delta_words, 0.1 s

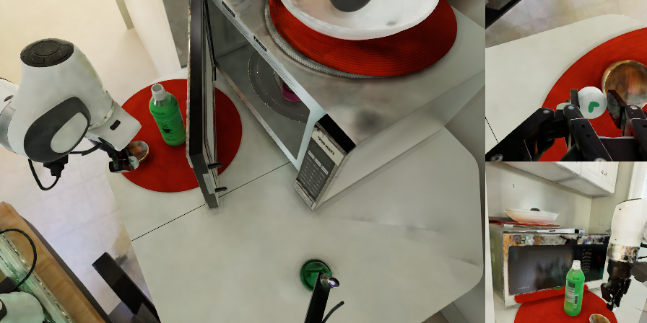R -284 660 343, -2 100 1, -22 -1 97, 29. Camera 737, -1 89 46, 100 1 0

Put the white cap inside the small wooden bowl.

R left 9 down 5 away 49 tipnear 1 cw 8 tipright 1 close 29
